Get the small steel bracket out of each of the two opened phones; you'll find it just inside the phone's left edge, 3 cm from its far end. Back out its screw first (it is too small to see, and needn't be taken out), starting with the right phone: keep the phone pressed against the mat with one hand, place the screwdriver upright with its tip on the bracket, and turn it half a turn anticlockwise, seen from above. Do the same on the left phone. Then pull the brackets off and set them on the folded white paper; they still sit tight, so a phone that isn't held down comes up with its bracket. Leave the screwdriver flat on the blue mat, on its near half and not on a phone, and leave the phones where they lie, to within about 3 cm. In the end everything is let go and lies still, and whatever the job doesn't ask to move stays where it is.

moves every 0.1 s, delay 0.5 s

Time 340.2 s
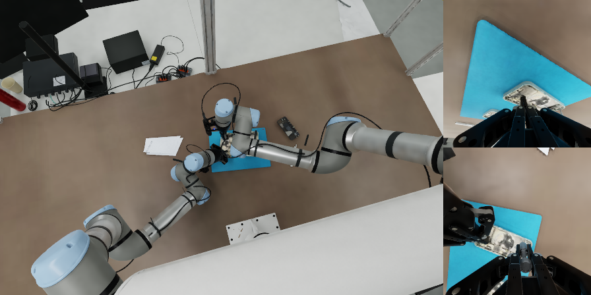C572 R504814372498600500465499594017 L510826351549579537440500580000

R501500501500431500490 L500502499
R501501501500431500490 L500502499
R501501501500431500490 L500502499
R501501501500430500490 L500502499
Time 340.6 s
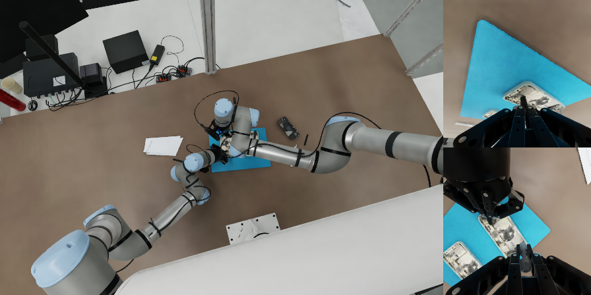C572 R504814372498600499420499559017 L510826351549579537440500580000

R501501500500430500490 L500502499
R501501500500430500490 L500502499
R501500500500431500490 L500502499
R501500499500431500490 L500502499
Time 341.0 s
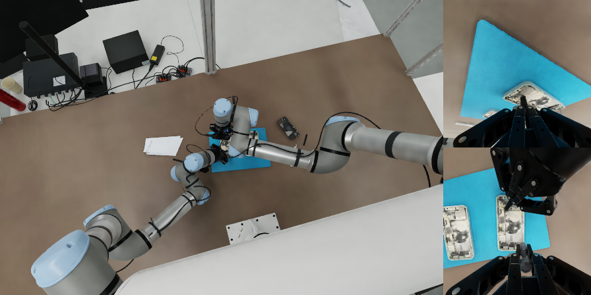C572 R504814373499600498400499506017 L510826351549579537440500580000

R501500499500431500490 L500502499
R501501499500447500490 L500502499
R501501499500464500490 L500502499
R501501499500479500490 L500502499
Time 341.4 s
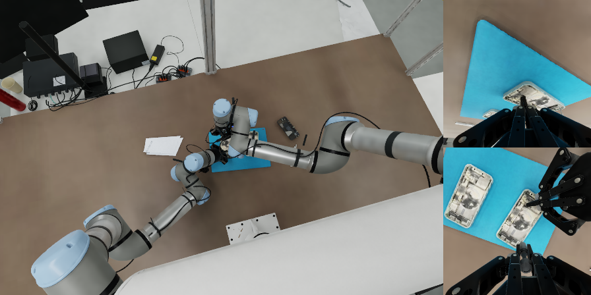C572 R504814373500600498414499450017 L510826351549579537440500580000

R501501500500490499490 L500502499
R501501500500495499490 L500502499
L500502499
L500502499
